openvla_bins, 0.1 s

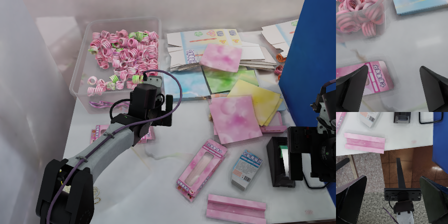R 305 125 575, 9 17 98, 100 2 -9, 87. L -45 4 952, 18 -30 94, 98 11 -15, 86. Camera 855, -7 -61 -79

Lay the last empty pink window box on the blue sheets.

128 128 128 128 128 128 255 126 128 132 129 127 125 255
